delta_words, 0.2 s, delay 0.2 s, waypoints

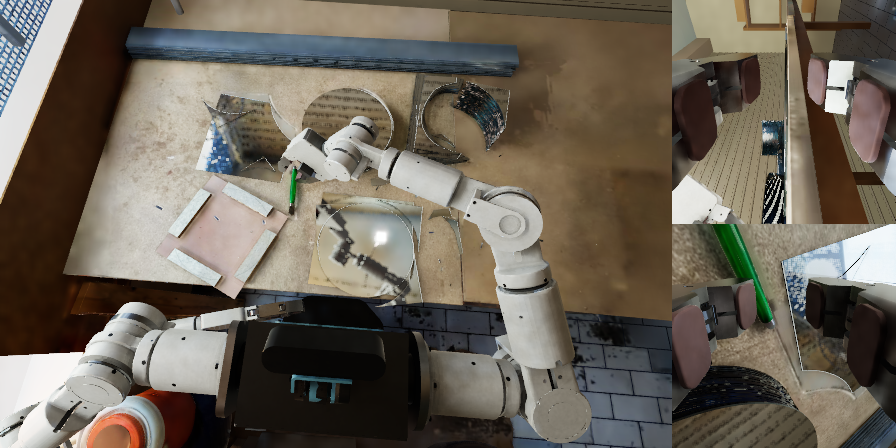R -139 1023 514, -46 86 21, -77 -51 38, 51. L -101 1083 87, 98 -1 18, 1 100 3, 51. Camera 1088, 1 95 31, 100 -1 0

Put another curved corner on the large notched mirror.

R right 8 up 76 away 1 tipaway 1 cw 1 tipleft 1 close 1 L near 1 tipaway 0 close 1
